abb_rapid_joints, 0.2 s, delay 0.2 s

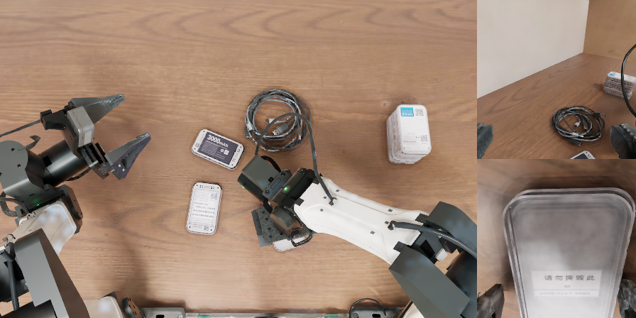R joints 49 101 54 -42 -2 34, 184 -36 15, -1 2 -100, 25 -97 -2, 76. L joints 27 88 27 64 82 -5, 323 227 225, 57 -82 0, -82 -57 1, 75. Camera 26 38 890, 33 2 -95, 0 -100 -2
T_ROB_R: MoveAbsJ [49.4,100.9,53.9,-42.4,-2.1,34.2], vmax, fine, tool0;
T_ROB_R: g_MoveTo 75.5;
T_ROB_L: MoveAbsJ [26.5,87.7,27.4,64.1,81.9,-4.7], vmax, fine, tool0;
T_ROB_L: g_MoveTo 75.1;

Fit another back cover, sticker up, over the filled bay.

T_ROB_R: MoveAbsJ [48.9,99.4,52.4,-42.0,-3.2,33.3], vmax, fine, tool0;
T_ROB_R: g_MoveTo 76.4;
T_ROB_L: g_MoveTo 75.6;
